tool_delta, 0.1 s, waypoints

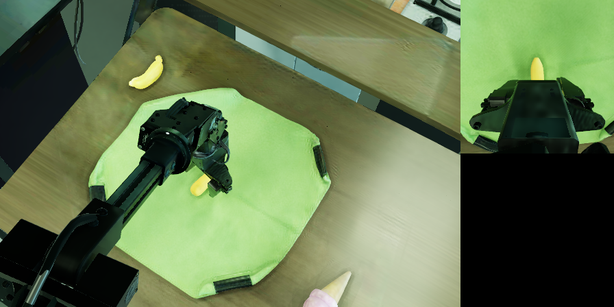R -36 723 307, 0 100 1, 71 0 -71, 46. Camera 756, 0 91 42, 100 0 0

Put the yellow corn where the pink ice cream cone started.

R498504514499498500499
